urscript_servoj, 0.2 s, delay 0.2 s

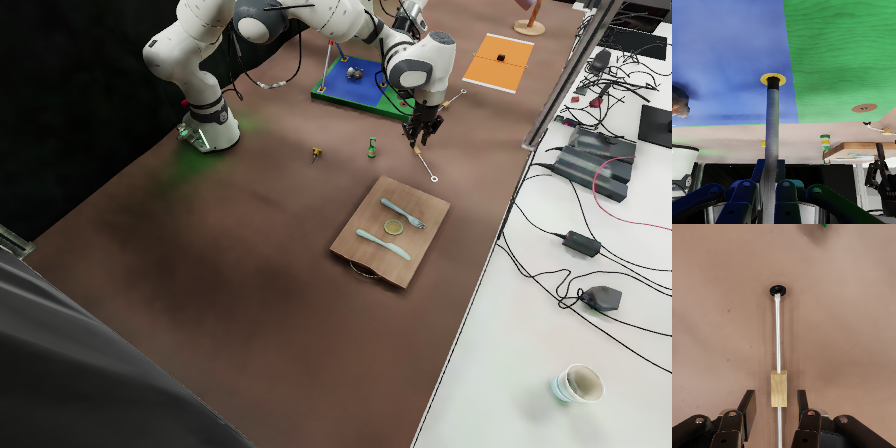R joints 4 47 25 -87 -24 129 -104, 646 -236 48, 0 -1 -100, 64 77 -1, 37. L joints -22 20 -21 -131 -110 143 -30, 383 33 122, 2 -86 -51, 100 2 0, 12. Camera 880 -1118 845, -31 47 -83, 85 52 -2
servoj([0.0718, 0.8229, 0.4351, -1.5112, -0.4222, 2.2495, -1.8079]) # right
rq_move(147) # right
servoj([-0.3808, 0.3524, -0.3741, -2.2808, -1.9280, 2.4878, -0.5163]) # left
rq_move(220) # left

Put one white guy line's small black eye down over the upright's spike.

servoj([0.0721, 0.8478, 0.4339, -1.5020, -0.4328, 2.2624, -1.8058]) # right
rq_move(146) # right
rq_move(255) # left
